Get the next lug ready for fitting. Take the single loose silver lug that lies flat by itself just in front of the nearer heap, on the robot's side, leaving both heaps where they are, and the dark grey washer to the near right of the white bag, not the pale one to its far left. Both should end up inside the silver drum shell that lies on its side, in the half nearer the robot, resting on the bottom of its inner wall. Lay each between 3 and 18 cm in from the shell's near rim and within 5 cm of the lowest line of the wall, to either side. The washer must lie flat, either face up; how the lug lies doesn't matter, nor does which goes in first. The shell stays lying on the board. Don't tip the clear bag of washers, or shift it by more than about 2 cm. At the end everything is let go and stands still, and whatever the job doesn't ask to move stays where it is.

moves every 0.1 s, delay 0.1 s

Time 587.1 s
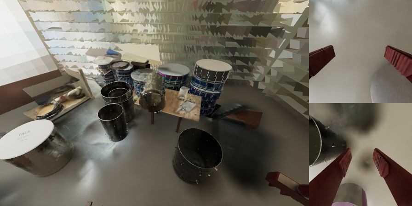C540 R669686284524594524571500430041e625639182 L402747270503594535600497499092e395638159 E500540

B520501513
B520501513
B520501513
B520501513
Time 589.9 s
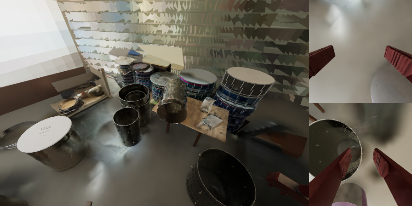C539 R668684289523594524571500430041e625638187 L402745273503594535600497500092e395636163 E500540

B521500513
B521500513
B521501513
B520501513
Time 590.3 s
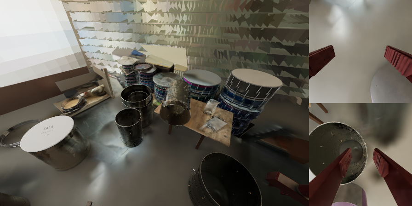C539 R665683287524594524571500429041e621636185 L398743274503594535600497499092e390635163 E500540

B520501513
B520501514
B520501514
B520501513
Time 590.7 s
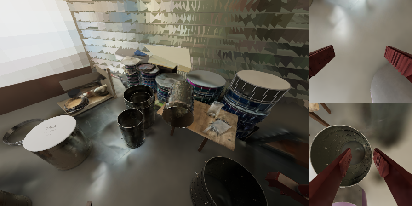C541 R669686289524594524571500429041e625640187 L402747275503594535600497499092e395638165 E500540

B521500513
B521500513
B521500513
B521500513
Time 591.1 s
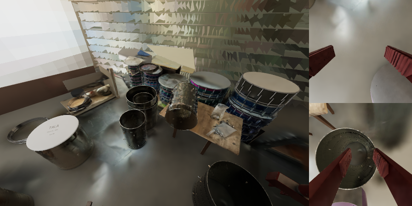C540 R671685289523594524571500430041e628638186 L404745273503594535600497500092e397637163 E500540

B520501513
B520501513
B520501513
B520501513
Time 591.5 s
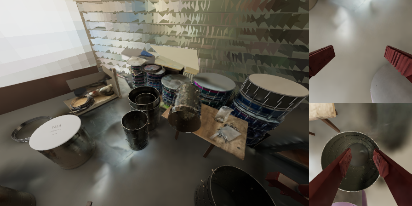C539 R670683288524594524570500429041e626636187 L403743276503594535600497499092e395635166 E500540

B521500513
B521500513
B521500513
B520501513
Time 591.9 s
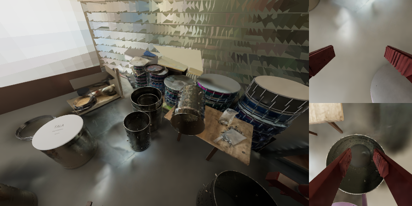C540 R671684287524594524571500430041e628637185 L405744273503594535600497499092e397635163 E500540

B520501513
B520501513
B520500513
B521500513
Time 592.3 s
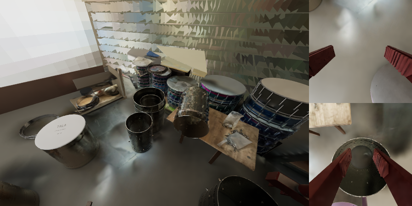C540 R668686287523594524572500430041e626639185 L402746271503594535600497500092e395638160 E500540

B521500513
B521500513
B521501513
B520501513
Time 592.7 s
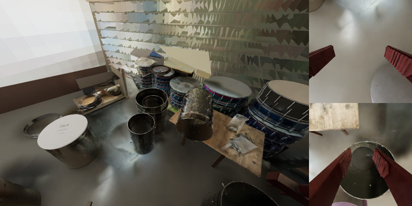C540 R670686287523594524571500430041e627639185 L404747272503594535600497500092e397638161 E500540

B520501513
B520500513
B520500514
B521500514
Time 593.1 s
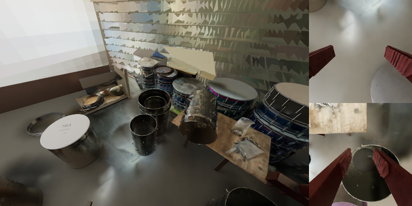C541 R670685286523594524571500430041e627638184 L403746270503594535600497500092e396637160 E500540

B521500513
B521501513
B521501513
B520500513
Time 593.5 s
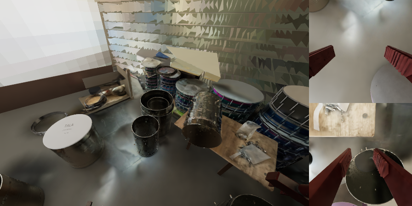C540 R669686293523594524571500430041e626639191 L402747277503594535600497500092e396638167 E500540

B520500513
B520500513
B520500513
B521500513
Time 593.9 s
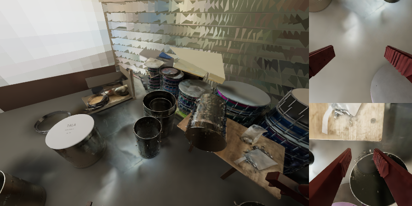C540 R669686288523594524571500430041e626640186 L403747272503594535600497500092e396638162 E500540

B516500510
B511500506
B506500503
hold
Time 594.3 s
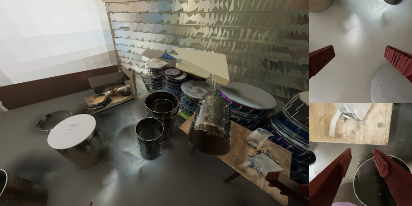C539 R671682289523594524571500430041e628635187 L404743274503594535600497500092e397634164 E500540

hold
hold
E260573
E260573
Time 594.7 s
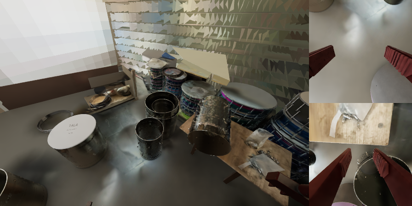C539 R671682289523594524571500430041e628635187 L404743274503594535600497500092e397634164 E494542

E302530
E373503
E445501
E488500
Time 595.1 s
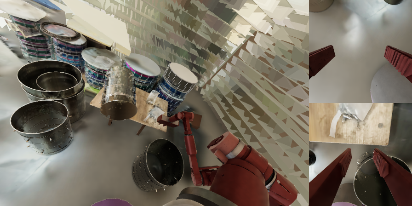C541 R599682384503594533600500492041e631635278 L404743201480594529577497564092e470634112 E454555

hold
hold
R499503504e498501502
R499512514499499500500e493502511
R498523527498498500500e488503523
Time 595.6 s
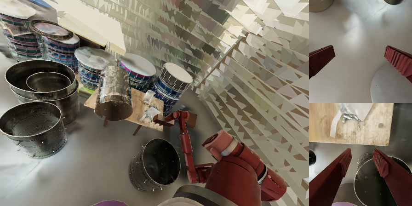C540 R593684389501594533600500496041e629636285 L406743198478594528574497567092e475634111 E452555

R496530537497497500500e483502533
R495533541496496500500e480501538
R495532539495496500500e480498539
R495528534496497501500e482496536
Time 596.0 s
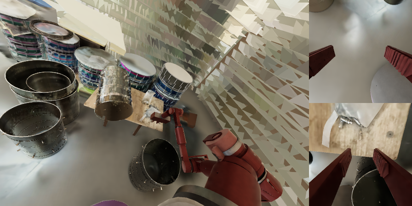C540 R591697404500596528600500502041e622636297 L406743198478594528574497567092e475634111 E452555

R496521527497497501500e486496528
R498512516e491497518
R499504507e496499507
hold
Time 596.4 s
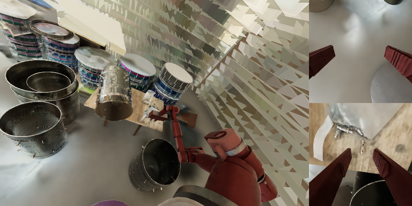C540 R590705413498597524600501505041e617635307 L406743198478594528574497567092e475634111 E452555

hold
hold
hold
R500501500500500500492
R500502501500500500492
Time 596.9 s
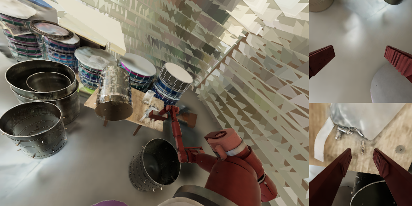C540 R590705413498597524600501505038e617635307 L406743198478594528574497567092e475634111 E452555

R500502501
R500502500
R501502500
R500503501
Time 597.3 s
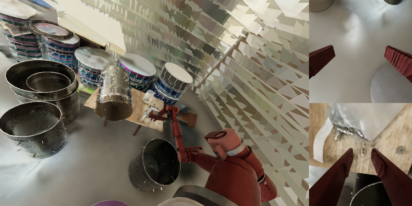C540 R590705414498597524600501505033e617635308 L406743198478594528574497567092e475634111 E452555

R500503501
R500502501
R500502500
R501502500
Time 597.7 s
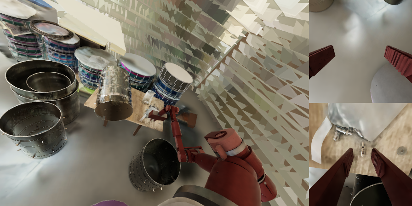C540 R590706414498597524600501505033e617635308 L406743198478594528574497567092e475634111 E452555

R501502500
R500502501
R500503501
R500503500
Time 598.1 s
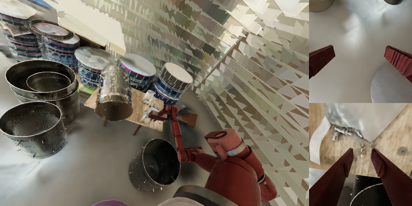C540 R591707414498597524600501505033e616635308 L406743198478594528574497567092e475634111 E452555

R501503500
R500502501
R500502501
hold
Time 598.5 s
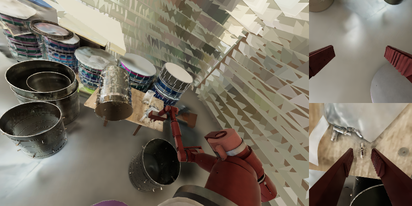C540 R591708415498597524600501505033e616635308 L406743198478594528574497567092e475634111 E452555

R501502500
R500503500
R500503500
R500502500
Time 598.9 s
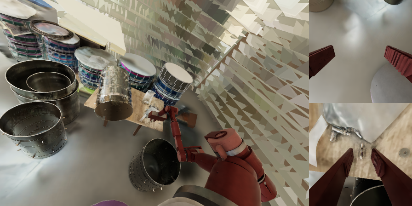C540 R591709415498597524600501505033e616635308 L406743198478594528574497567092e475634111 E452555

R501502501
R500503501
R500503500
R500503500
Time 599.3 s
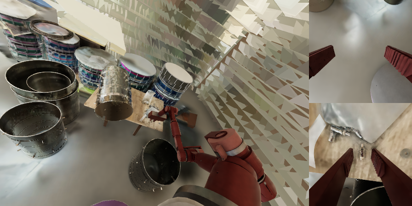C540 R591709415498597524600501505033e616635309 L406743198478594528574497567092e475634111 E452555

hold
R500502500
R500502500
R500503500
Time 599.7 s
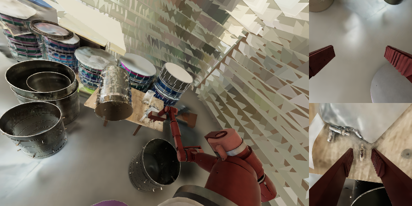C540 R591710415498597524600501505033e616635309 L406743198478594528574497567092e475634111 E452555

R501503500
R500502500
R500502500
R500503500
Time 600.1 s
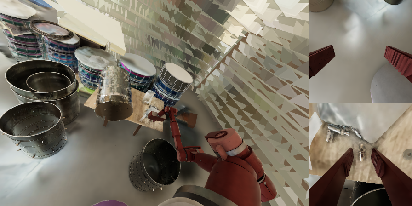C540 R591711415498597524600501505033e615635309 L406743198478594528574497567092e475634111 E452555

R500503500
R500503499
R500503499
R500503500
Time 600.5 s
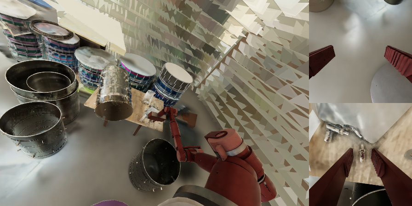C540 R591712415498597524600501505033e615635309 L406743198478594528574497567092e475634111 E452555

R500503500
R501503500
R500502500
R500500500
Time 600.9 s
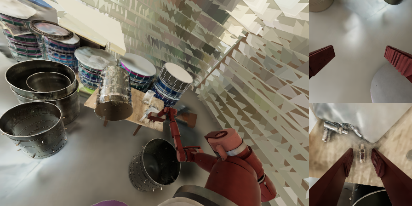C540 R591713415498597524600501505033e615635309 L406743198478594528574497567092e475634111 E452555

R500500500
R500500499
R500499499
hold
R500500500500500500467
R500500500500500500467
R500500499500500500488
R500500499500500500491
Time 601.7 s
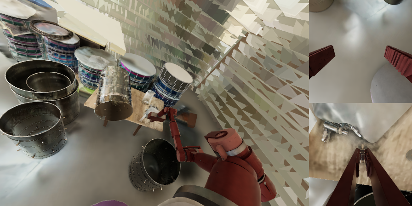C540 R591713415498597524600500505009e615635308 L406743198478594528574497567092e475634111 E452555

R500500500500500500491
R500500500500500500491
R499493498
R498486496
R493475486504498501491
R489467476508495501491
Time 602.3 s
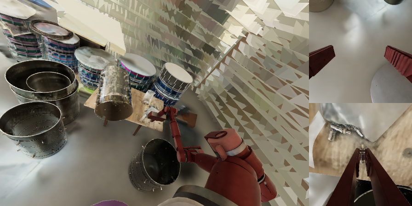C540 R589708414498597526600501506009e617636306 L406743198478594528574497567092e475634111 E452555

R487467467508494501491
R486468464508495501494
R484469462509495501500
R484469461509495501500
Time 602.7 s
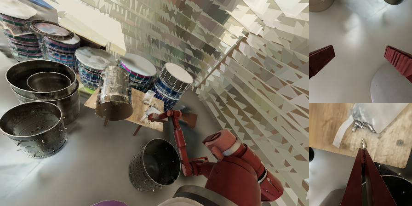C540 R584694401494592537599501513000e624637290 L406743198478594528574497567092e475634111 E452555

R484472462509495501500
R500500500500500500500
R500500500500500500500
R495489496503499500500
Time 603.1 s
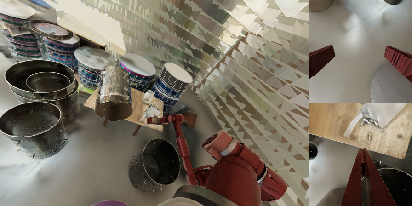C540 R580687393491589544598501517000e628637279 L406743198478594528574497567092e475634111 E452555

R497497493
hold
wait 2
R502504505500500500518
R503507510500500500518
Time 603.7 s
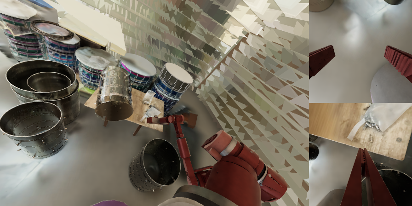C540 R579686391490589545598501518005e628637278 L406743198478594528574497567092e475634111 E452555

R503507511500500500508
R502507512
R502505508
R502506508499499500517
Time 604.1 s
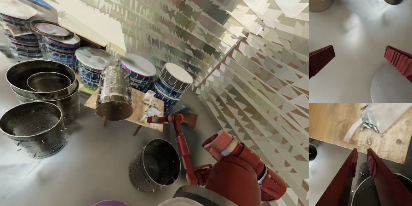C540 R580689395491589545598501518017e628637281 L406743198478594528574497567092e475634111 E452555

R502508509498498499517
R502508511497498499505
R502508511496497499500
R503508511497497499500
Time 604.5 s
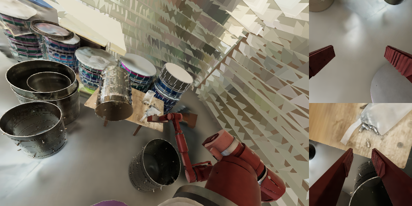C540 R581692400491590542598501521034e627637286 L406743198478594528574497567092e475634111 E452555

R503508511497498499500
R501505507
R501505507498499500506
R502508508497498499506
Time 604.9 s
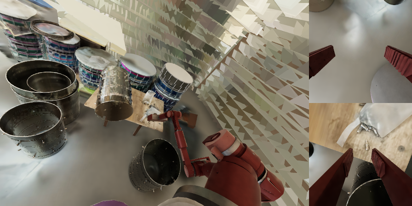C540 R582695403491592538597500523036e626636292 L406743198478594528574497567092e475634111 E452555

R502509509497498499500
R501508508498498499500
R502507507498498499500
R502506506498498500500
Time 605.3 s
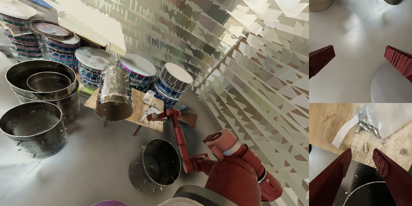C540 R583699406491594534596500526040e625636296 L406743198478594528574497567092e475634111 E452555

R501505506498499500500
R501505505498499499500
R500504504
R500504503499499500500
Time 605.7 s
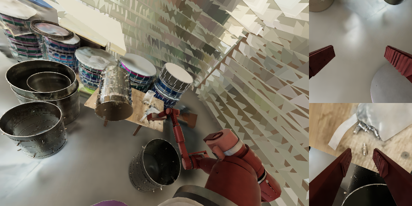C540 R583701408491595531596500528040e624635300 L406743198478594528574497567092e475634111 E452555

R501504502498498500500
R501504503
R500504503498499499500
R501504502
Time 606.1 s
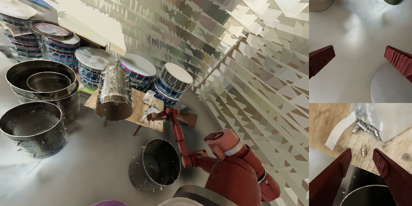C540 R584703409491595529595500530040e623635302 L406743198478594528574497567092e475634111 E452555

R501503502
R500503501499499500500
R500502502
R500502502499499500500
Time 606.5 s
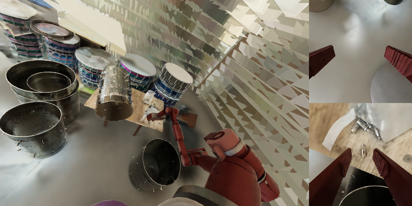C540 R584704410491596527595500531040e622635304 L406743198478594528574497567092e475634111 E452555

R500502501
R500502501499499499500
R500502501
R500502502
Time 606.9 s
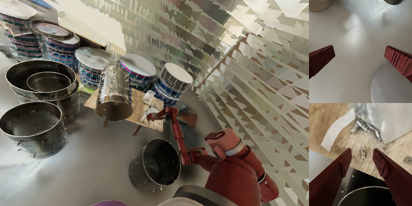C540 R584705411491596526595500532040e622634305 L406743198478594528574497567092e475634111 E452555

R500502501499499500500
R500502501
R501501502
R501502501499500500500
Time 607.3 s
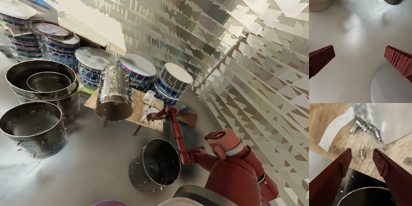C540 R584706411491597525594500533040e621634306 L406743198478594528574497567092e475634111 E452555

R500502501
R499501502499499500500
R500501501
hold
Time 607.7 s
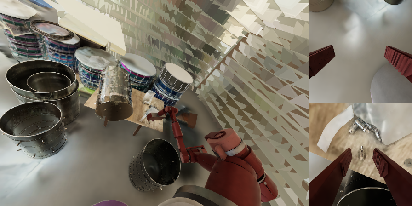C540 R585707412491597523594500533040e621634308 L406743198478594528574497567092e475634111 E452555

hold
hold
R500501499500500499493
R500502499500500500493
R500502499
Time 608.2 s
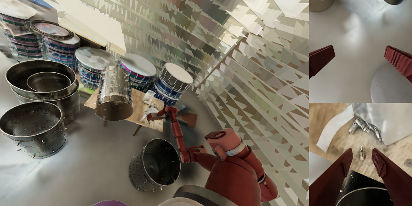C540 R585707412491597523594500534035e621634308 L406743198478594528574497567092e475634111 E452555

R500502499
R500503499
R501503499
R500502499
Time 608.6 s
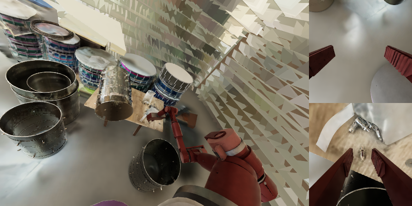C540 R585708412491597523594501534034e621634308 L406743198478594528574497567092e475634111 E452555

R500502499
R500503499
R501503499
R501502499
